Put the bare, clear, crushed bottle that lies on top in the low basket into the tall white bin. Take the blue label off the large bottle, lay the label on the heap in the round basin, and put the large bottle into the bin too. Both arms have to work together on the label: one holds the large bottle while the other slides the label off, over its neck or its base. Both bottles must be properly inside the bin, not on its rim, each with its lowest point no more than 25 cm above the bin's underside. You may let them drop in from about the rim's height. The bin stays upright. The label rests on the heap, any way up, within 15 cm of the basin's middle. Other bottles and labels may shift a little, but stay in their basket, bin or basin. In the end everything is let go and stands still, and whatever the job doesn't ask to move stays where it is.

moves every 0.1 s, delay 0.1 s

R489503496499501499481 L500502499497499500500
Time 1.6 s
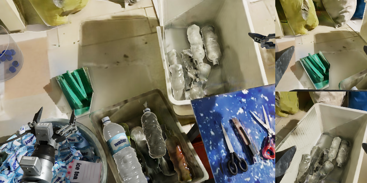C568 R593665371460557571588502548102e636624227 L436702321506528596600500494102e426676158

R478506492497502498481 L501505497494498500500
R457510485495502496485 L503504496492497499500
R444513481493502494500 L503506495489497499500e489503507
R432515477493501494500e503473520 L504506495487497499500e486506513
R432517476492502493500 L505507494486497500500
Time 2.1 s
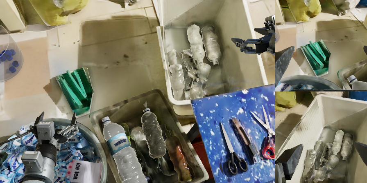C568 R575670364470566569591500541083e635618233 L436708318501546589600498499102e421677163

R432519474491502493500 L506507494485496499500
R432517475492502492500 L506507495485495498500e429499543
R434519474492502492500 L506506495486497500500
R434519473492502493500 L506509493484498501500e418486569
R437520473492503493500e453443580 L505509494484497501500e447492567
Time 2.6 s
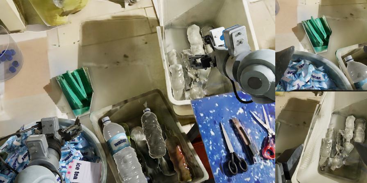C568 R543679352484578560594494533083e626597260 L438715313497570571599495510102e400678181

R439520473492503492500e439449580 L504507496485497501500
R446526469491503491500 L504508496485497500500
R448529466491503492500 L503508497485496500500e494506548
R456535461490503492500 L502509497485495500500e481491558
R462538458490503493500 L502510497485496500500
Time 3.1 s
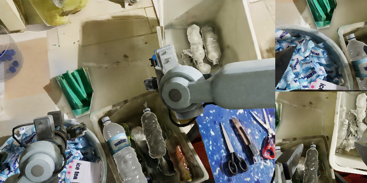C568 R517692335500588547595486527083e597583294 L441721308494588546598497518102e385673210

R474542454490504493500 L499510497485496501500
R480544452491504493500e453534534 L494509498485496503500e467435574
R487547450491504493500e459542528 L497509498486497502500
R490549448490504494500 L497509499487496501500
R496551452490504495500 L497508498489496501500e499475532
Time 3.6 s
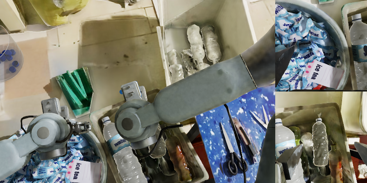C568 R508714311514593533595478522083e572597310 L443726303494598519597501526102e371653240

R499553455491503495500 L498506500491497501500e501480526
R507558462493503495500e480555507 L500505500493498500500
R511561469495502496500e487556503 L500505500494498500500
R515560476495502497500 L499503500497499500500e500488512
R515555483496501498500 L498501502e498484510
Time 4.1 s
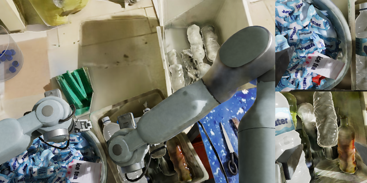C568 R511742295521595522594474521083e561618314 L443729302493600507596504529102e371646250

R514540491 L498499501
R511528493
R504514496 Le499491506
R502505498 Le499491506
hold
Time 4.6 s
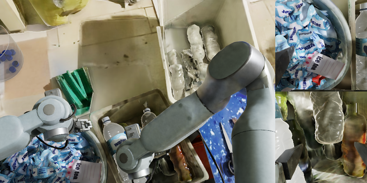C568 R515754292523595520594473521083e560628313 L442729302493599507596505529102e370642252

hold
hold
R504510503500501499500
R508519506
R512529508
R515533509500501499500
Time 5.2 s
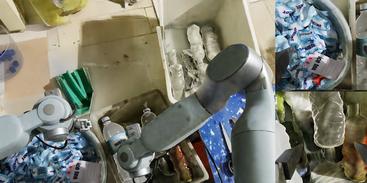C568 R517760294523595520594473520083e560631313 L442729302493599507596505529102e370641252

R515531507
R511528506
R508523504
R507520504e495506499
R504511502500501500463e495502500
